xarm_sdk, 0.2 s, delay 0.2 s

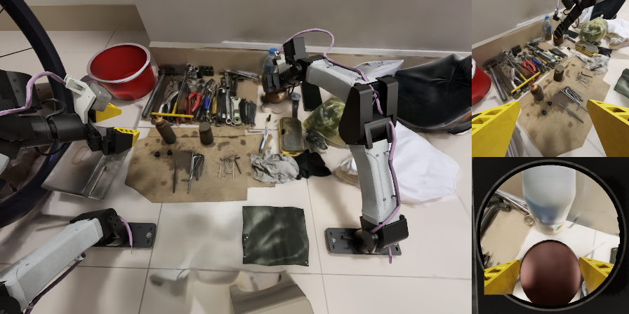R 605 -149 59, 59 21 -78, 34 -94 0, 87. L 248 297 245, 58 -59 -57, -71 -70 1, 94. Camera -33 3 613, 46 2 -89, 3 -100 -1
right.set_servo_cartesian([604.9, -148.6, 59.0, 179.9, -39.0, 19.8])
right.set_gripper_position(787)
left.set_servo_cartesian([247.6, 296.6, 245.3, 179.5, -55.5, -44.8])
left.set_gripper_position(843)

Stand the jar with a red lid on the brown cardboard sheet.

right.set_servo_cartesian([591.0, -150.6, 103.0, 180.1, -37.5, 19.4])
right.set_gripper_position(418)
left.set_servo_cartesian([247.4, 296.5, 245.1, 179.4, -55.4, -44.7])
left.set_gripper_position(846)
